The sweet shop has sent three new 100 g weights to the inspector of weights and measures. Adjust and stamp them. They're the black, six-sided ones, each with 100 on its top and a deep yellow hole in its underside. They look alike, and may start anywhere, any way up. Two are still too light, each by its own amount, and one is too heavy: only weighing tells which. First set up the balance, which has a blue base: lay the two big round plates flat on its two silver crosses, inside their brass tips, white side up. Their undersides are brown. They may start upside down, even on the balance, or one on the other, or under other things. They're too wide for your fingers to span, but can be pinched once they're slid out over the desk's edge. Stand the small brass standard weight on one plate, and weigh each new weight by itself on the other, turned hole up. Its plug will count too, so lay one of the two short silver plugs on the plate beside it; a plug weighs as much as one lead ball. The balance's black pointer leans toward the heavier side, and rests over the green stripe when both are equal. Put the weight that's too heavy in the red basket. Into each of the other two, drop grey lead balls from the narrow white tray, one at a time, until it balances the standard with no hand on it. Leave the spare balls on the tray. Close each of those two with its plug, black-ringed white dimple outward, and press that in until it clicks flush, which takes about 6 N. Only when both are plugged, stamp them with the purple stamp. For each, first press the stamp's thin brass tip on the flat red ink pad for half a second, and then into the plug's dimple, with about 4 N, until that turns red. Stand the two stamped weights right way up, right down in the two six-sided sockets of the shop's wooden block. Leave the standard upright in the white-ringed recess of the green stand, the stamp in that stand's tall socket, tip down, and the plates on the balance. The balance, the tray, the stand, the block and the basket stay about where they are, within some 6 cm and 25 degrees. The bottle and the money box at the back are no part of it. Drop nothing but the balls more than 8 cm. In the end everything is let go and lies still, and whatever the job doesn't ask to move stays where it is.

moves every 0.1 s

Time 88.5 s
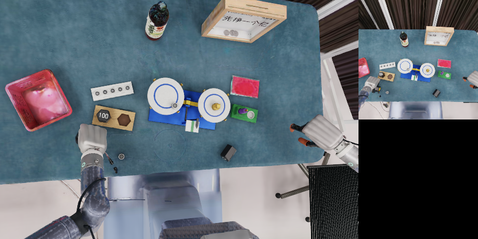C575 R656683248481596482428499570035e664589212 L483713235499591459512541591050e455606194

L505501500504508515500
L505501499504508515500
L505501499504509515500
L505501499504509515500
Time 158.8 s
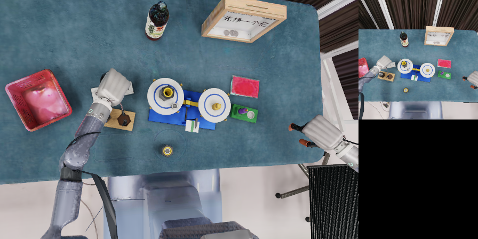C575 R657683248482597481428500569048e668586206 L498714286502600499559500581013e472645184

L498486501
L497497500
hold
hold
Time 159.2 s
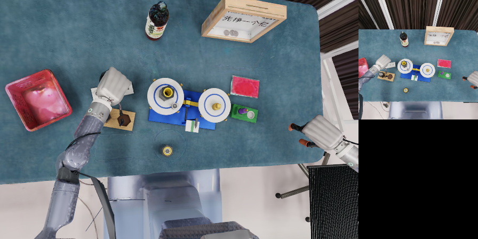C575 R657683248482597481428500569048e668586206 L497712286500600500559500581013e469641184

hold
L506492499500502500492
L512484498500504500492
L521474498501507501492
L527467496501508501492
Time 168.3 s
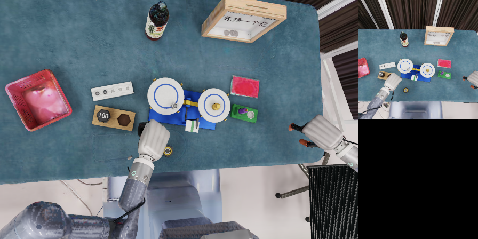C575 R657683248482597481428500569048e668586206 L525696245500600500560500580040e469609210

L492524478
L492525479
L494520483
L497518489
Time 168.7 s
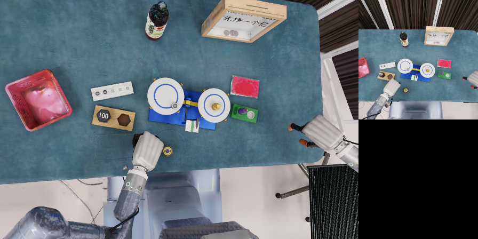C575 R657683248482597481428500569048e668586206 L523705237500600500560500580040e467619205

L498518493
L498513495
L500508498
L501508500
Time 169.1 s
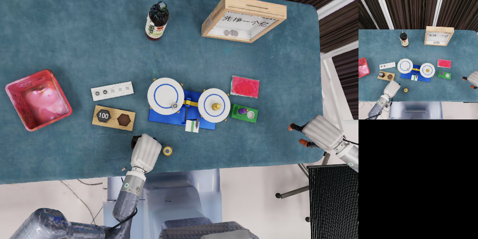C575 R657683248482597481428500569048e668586206 L522710236500600500559500581040e468623203

L501506499500500500514
L501502499500500500505
hold
hold
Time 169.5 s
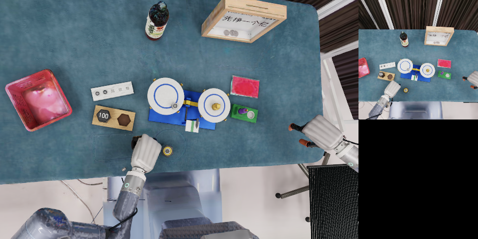C575 R657683248482597481428500569049e668586206 L523711236500600500559500581040e468624203

hold
hold
L500499500500500500513
L499499500500500500513
L500487500500500500508
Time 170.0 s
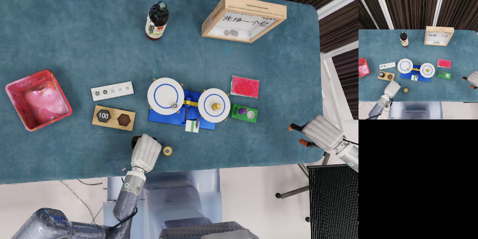C575 R657683248482597481428500569049e668586206 L522710235500600500559500580046e468623203

L500475499
L500482501
L499495502
hold
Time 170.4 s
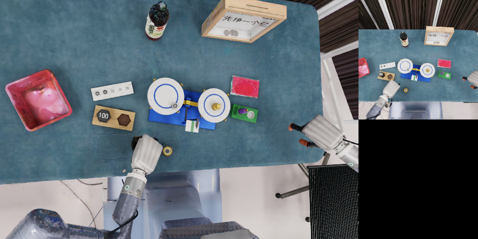C575 R657683248482597481428500569049e668586206 L522704235500600500559500581047e467620204

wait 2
L496497504501498503500
L491494508502497506500
L487492513504494508500
L482492517506493511500
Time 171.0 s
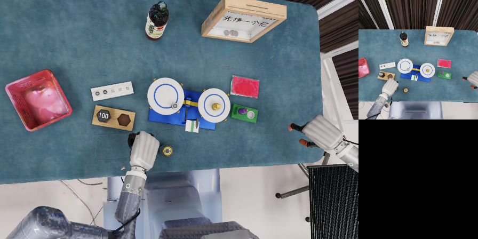C575 R657683248482597481428500569049e668586206 L517702240488599505554503584047e468620205

L481495519506492512500
L481498520506492513500
L481500521507492513500
L482500521507492513500
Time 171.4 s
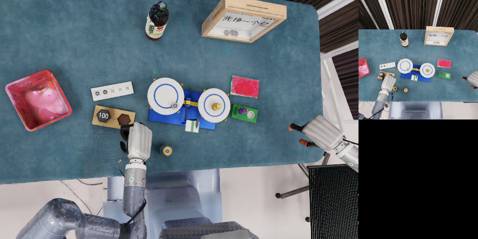C575 R657683248482597481428500569049e668586206 L508701248467594511544505590047e474625207

L482499521507492513500
L484498521507492513500
L485499520507492513500
L488499517506493511500
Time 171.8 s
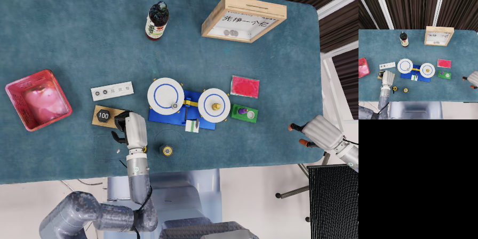C575 R657683248482597481428500569049e668586206 L501701257448584515533504594047e481631209

L492499512504495508500
L492501509503496507500
L492503507503496506500
L493503506503496506500
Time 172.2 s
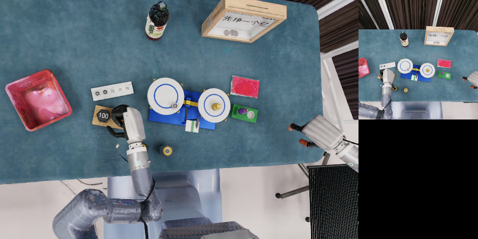C575 R657683248482597481428500569049e668586206 L497701260439577515527502596047e486635209

L494502505503497505500
L496501503502498503500
L496502502501498503500
L495504502502498504500
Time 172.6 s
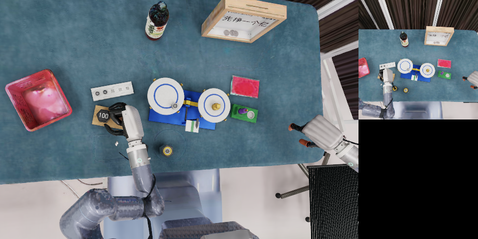C575 R657683248482597481428500569049e668586206 L495702262434573515523501597047e488637208

L495504502502498504500
L496503501501498503500
L498502500
hold
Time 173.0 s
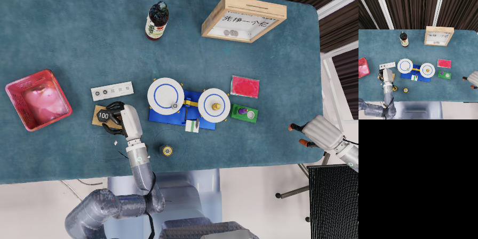C575 R657683248482597481428500569049e668586206 L493703262431571515521500598047e490639207

hold
hold
L498506501
L496513501
L496516500
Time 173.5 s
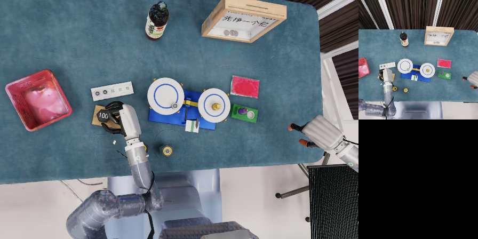C575 R657683248482597481428500569049e668586206 L492706263431571514520500598047e491640206

L496515500
L498510500
L499504500500501501489
L500502500500501500489
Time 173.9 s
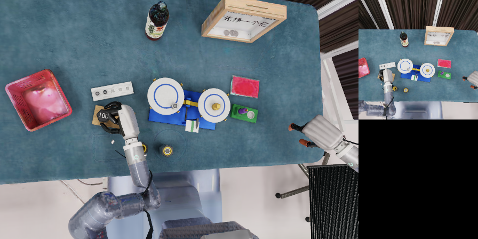C575 R657683248482597481428500569049e668586206 L491709263431571515521500598045e492642205

L499501500500500500460
L500501500500500500461
L500500500500500500465
L500500500500500500465
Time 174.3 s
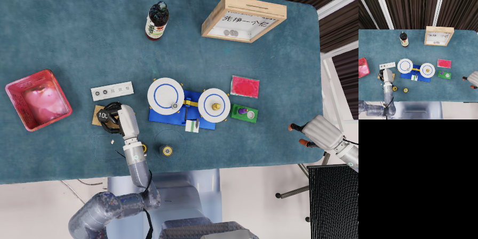C575 R657683248482597481428500569049e668586206 L491709263431571515521500598040e492642205

L500500500500500500465
L500490500
L500480500
L499484501
L499494501
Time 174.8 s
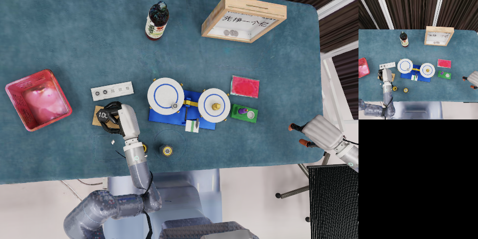C575 R657683248482597481428500569049e668586206 L491705263431571515521501598040e489639207

hold
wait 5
L499498498499499496490
L498496496498497493490
L495493493497494489490
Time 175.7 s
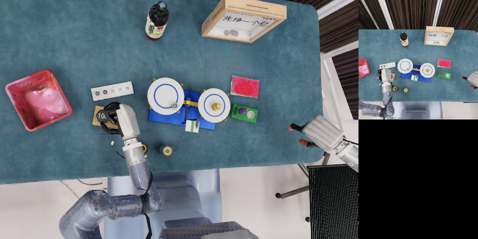C575 R657683248482597481428500569049e668586206 L491703262436576511518501598040e486637207

L494492491495492485490
L493493491495492484490
L494495491495492484490
L494498490495492484490
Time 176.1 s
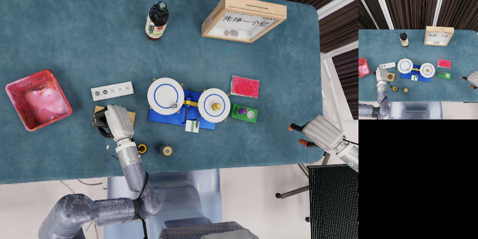C575 R657683248482597481428500569049e668586206 L489701258455589500507504600040e477630207

L494499490495492483490
L494502489494492483490
L494502490494492484490
L495503490495492484490
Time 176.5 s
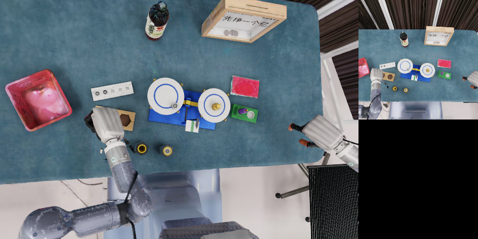C575 R657683248482597481428500569049e668586206 L487701254479597489497511599040e467623202

L495503490495492484490
L495504490495493484490
L495504490495493483490
L494504489494492483490
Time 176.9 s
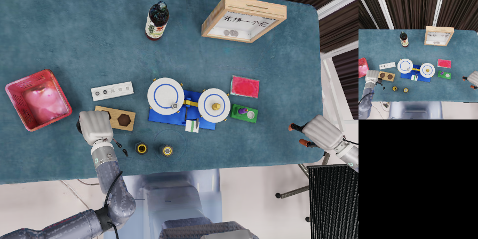C575 R657683248482597481428500569049e668586206 L485703249505598482490519598040e458616195

L494504490494492484490
L495505490495492484490
L495506490495492483490
L494506490495492483490
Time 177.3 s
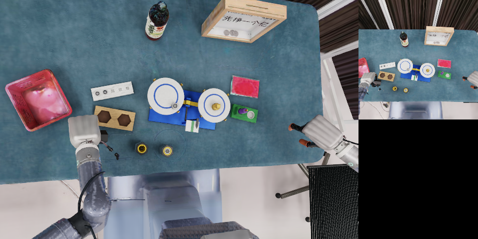C575 R657683248482597481428500569049e668586206 L484705245531592477485528595040e452608186

L494505491495492484490
L494505491495492484490
L494505491495492483490
L494506490495492483490
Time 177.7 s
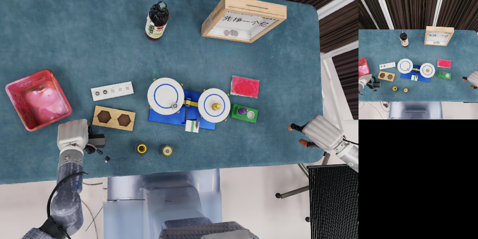C575 R657683248482597481428500569049e668586206 L482707242555580477482538591040e449603179

L495505490495492483490
L496506490495493484490
L495508490495493485490
L497509493496495490490
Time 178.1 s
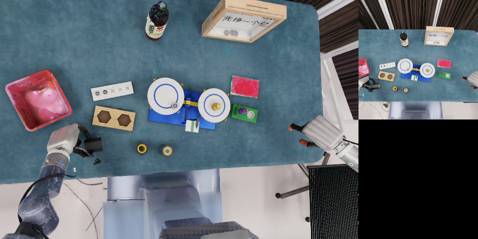C575 R657683248482597481428500569049e668586206 L480710238573565479483548586040e448601176

L499509496498498495490
L502508498499499496490
L501507498499499497490
L500507498
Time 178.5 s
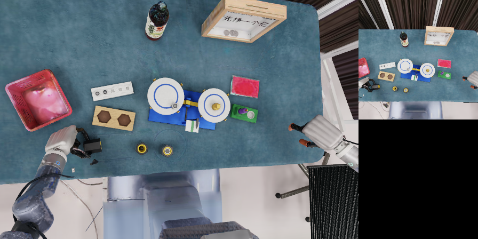C575 R657683248482597481428500569049e668586206 L479712237576562479483549585040e448603177

L502507499
L501507499
L500505499500500499514
L500502499500500499505
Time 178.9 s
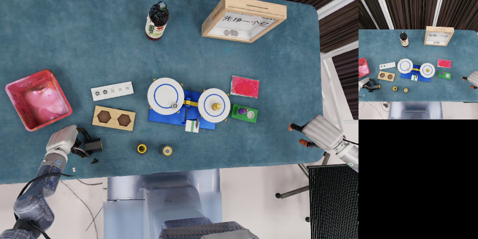C575 R657683248482597481428500569049e668586206 L480714238576561479483549585040e448605177

L501501498
L501501498
hold
hold
L500500499500500500513
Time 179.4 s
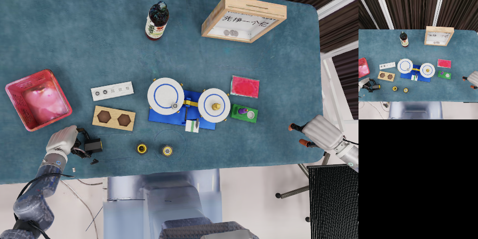C575 R657683248482597481428500569049e668586206 L480715237576561479483550585041e448605177

L500499499500500500513
L500499500500500500508
hold
hold
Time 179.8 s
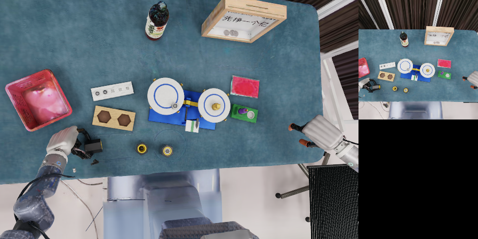C575 R657683248482597481428500569049e668586206 L480714237576561479484550585047e448605177

hold
L500499501500503507506
L501499501499506514506
L504497502499508516500
L502498502500508516500
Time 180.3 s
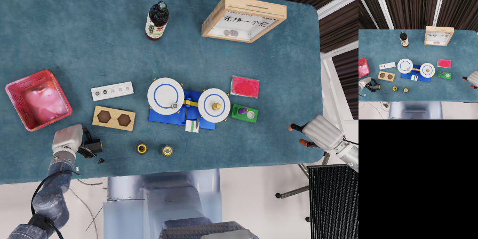C575 R657683248482597481428500569049e668586206 L481714237562573472482548586050e450604182

L502499501500508516500
L503500500499508517500
L504500500499508516500
L504500500499508516500
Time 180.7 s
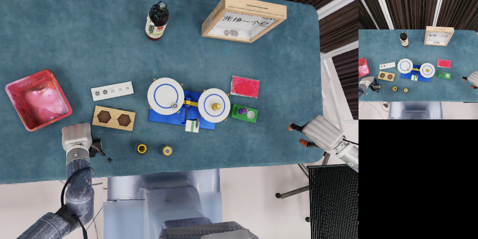C575 R657683248482597481428500569049e668586206 L481713238539585465481545587050e453605190

L503501500499508516500
L505501501499508516500
L504501501499508516500
L505500500499509516500
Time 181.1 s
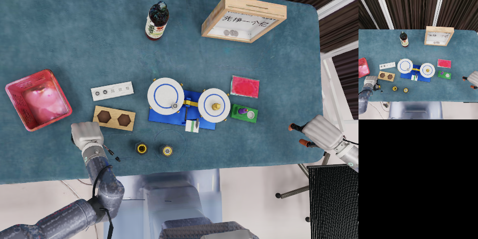C575 R657683248482597481428500569049e668586206 L483714238514591460481542589050e461610201

L504501499499508516500
L505501499499508516500
L503501500499508516500
L503501500500508516500
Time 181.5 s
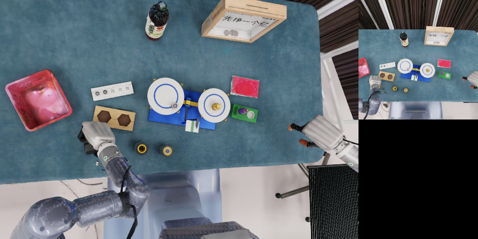C575 R657683248482597481428500569049e668586206 L484714238488590458482539590050e472615210

L502501500500504510500
L501501500500501503500
hold
hold
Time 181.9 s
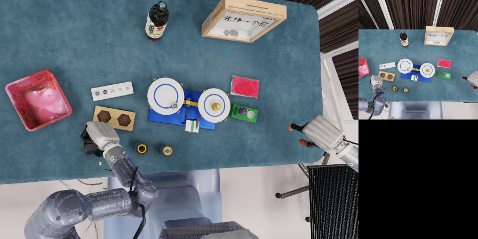C575 R657683248482597481428500569049e668586206 L485714238482589459482538591050e476618212

hold
L499501499
L500501500
L500501500500500500486
L500502500500500500486
L500501500500500500460
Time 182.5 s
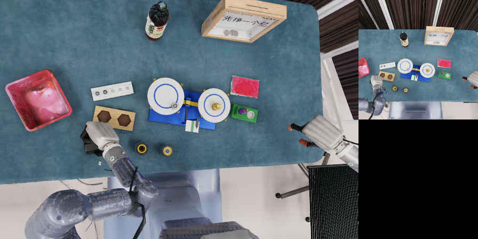C575 R657683248482597481428500569049e668586206 L484714238481589459482538591041e476618212

L501501500500500500462
L501501500500500500464
L501501500500500499464
L501501500500500499464
